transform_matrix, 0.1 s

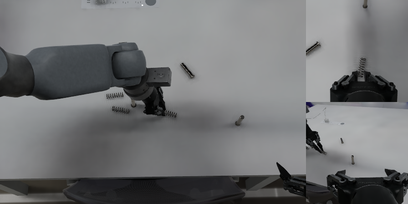R 293 -341 169, 76 21 -61, 27 -96 1, 102. L 472 -35 12, -3 -34 -94, -99 11 0, 17. Camera 100 6 1011, 37 -1 -93, -2 -100 0
right matrix: 0.589 0.269 0.762 0.293 0.171 -0.963 0.207 -0.341 0.790 0.009 -0.613 0.169; gripper: 0.102
left matrix: -0.102 -0.994 -0.032 0.472 -0.936 0.107 -0.337 -0.035 0.338 -0.004 -0.941 0.012; gripper: 0.017

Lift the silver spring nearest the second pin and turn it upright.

right matrix: 0.589 0.269 0.762 0.293 0.172 -0.963 0.208 -0.341 0.790 0.009 -0.614 0.169
left matrix: -0.103 -0.994 -0.033 0.472 -0.927 0.108 -0.359 -0.036 0.360 -0.006 -0.933 0.018; gripper: 0.010
